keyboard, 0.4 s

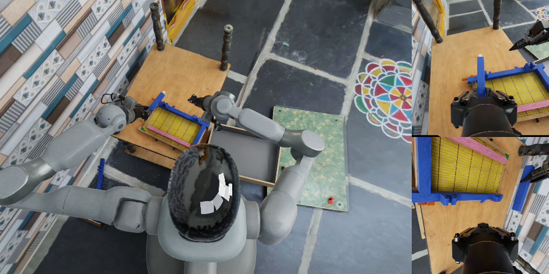R -66 1050 601, -50 70 50, -77 -63 12, 0. L -243 1038 543, 28 79 55, 83 9 -56, 20. Camera 1533, 2 93 36, 100 -2 0

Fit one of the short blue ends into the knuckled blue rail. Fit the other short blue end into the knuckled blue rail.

R> a13 f12 s11 k6 e3 l3 L> a28 f29 s24 k5 q5 x20
